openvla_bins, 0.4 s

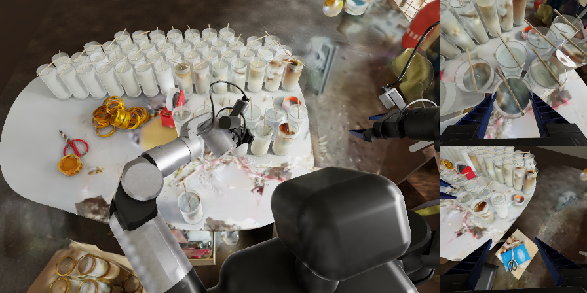R 465 -73 824, -39 -13 91, 83 -48 29, 96. L 78 -59 944, 36 -13 92, 86 43 -27, 71. Camera 921, -1 -52 -85

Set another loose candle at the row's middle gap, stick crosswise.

128 128 128 128 128 128 237 128 124 121 128 129 128 201
